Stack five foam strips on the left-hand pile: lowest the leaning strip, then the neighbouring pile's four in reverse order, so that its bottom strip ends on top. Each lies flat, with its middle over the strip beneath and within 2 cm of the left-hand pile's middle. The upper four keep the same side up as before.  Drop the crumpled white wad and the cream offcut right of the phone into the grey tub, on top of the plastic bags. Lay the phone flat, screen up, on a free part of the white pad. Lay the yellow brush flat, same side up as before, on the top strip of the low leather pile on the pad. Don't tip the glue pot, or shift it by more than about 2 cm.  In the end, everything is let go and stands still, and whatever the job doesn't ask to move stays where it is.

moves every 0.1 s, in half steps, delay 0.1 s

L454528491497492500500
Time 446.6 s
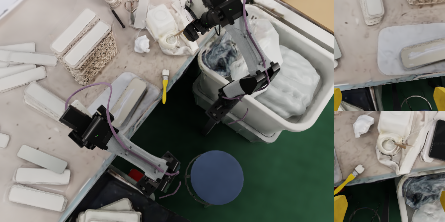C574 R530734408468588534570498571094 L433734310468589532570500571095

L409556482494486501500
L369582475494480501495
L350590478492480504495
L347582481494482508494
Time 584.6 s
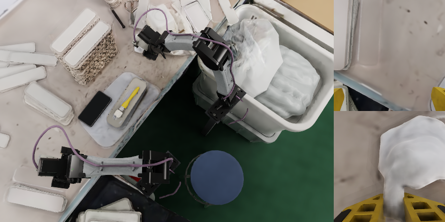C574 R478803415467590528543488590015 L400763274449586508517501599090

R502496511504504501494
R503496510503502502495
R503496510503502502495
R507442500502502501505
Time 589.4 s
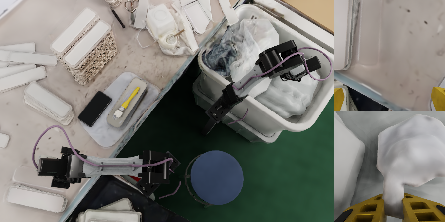C574 R654815393525589537594487467013 L400763274449586508517501599090

R502496501
R500496500
R500496500
R500496500
R502494501
R503494500
R503494500
R502494501
R502494501
R502494501
R502494501500500500532
R502494501500500500532
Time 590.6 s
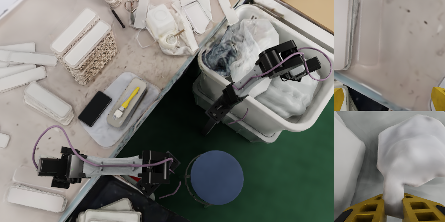C574 R654815393525589538594487467013 L400763274449586508517501599090

R502494501500500500518
R502494501
R502494501
R502494501
R500446503
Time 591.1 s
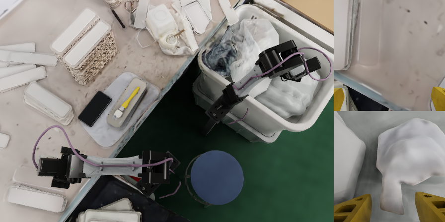C574 R654815393525589538594487467044 L400763274449586508517501599090

R501396506
R492356517502498497500
R481344526504496498500
R435372547503488510514
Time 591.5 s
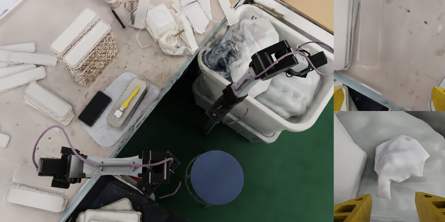C574 R655803393527588538593486467044 L400763274449586508517501599090

R397402565502480521514
R364424588501474528521
R353428600503470530514
R354438613501470526515
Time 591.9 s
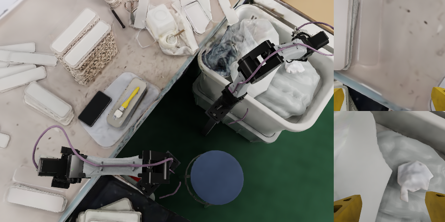C574 R645783404522587544597487478064 L400763274449586508517501599090

R358448616500470523508
R365468624497470518507
R373484630496468515500
R383508637493468510500
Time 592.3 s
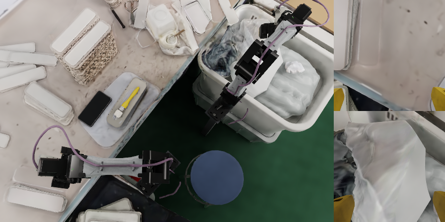C574 R619772428501588548600497504080 L400763274449586508517501599090

R389526642491468506500
R400536638492472501500
R414540633494478498500
R432550619495488496500
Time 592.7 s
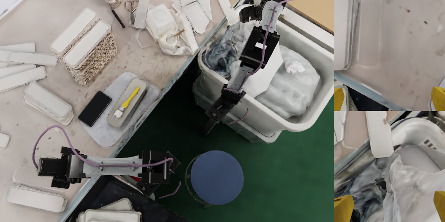C574 R598775451486589543596502527081 L400763274449586508517501599090

R442560611498494496500
R456572597
R463578587502504494500
R476574572504508495500
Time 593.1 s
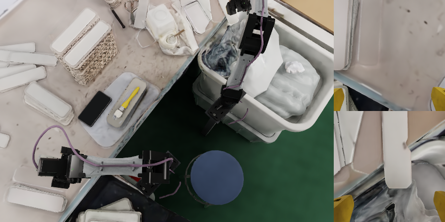C574 R587783465482590540594504534081 L400763274449586508517501599090

R488568563505508494500
R500560550506508495500
R506558542506506495500
R507540530506506495500
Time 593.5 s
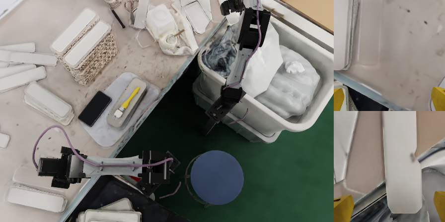C574 R583796472483590539594504533081 L400763274449586508517501599090

R506530519504504495500
R504524511501504496500
R502524507498504496500
R502526504496504495500
